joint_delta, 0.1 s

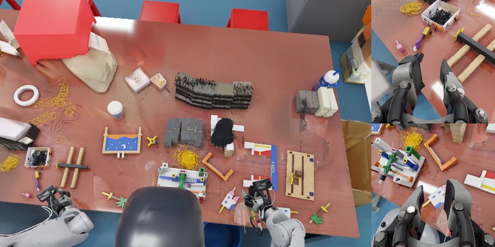R joints -113 -63 115 -121 -34 -24 51, 355 -297 192, 69 47 -55, 37 -88 -30, 31. L joints 69 -19 -15 -106 -56 47 78, 302 532 120, 60 71 -38, 74 -67 -10, 23. Camera 58 -50 1396, 44 2 -90, 8 -100 1

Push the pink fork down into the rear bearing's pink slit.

R500500500500500500500502 L504471478552452484517501
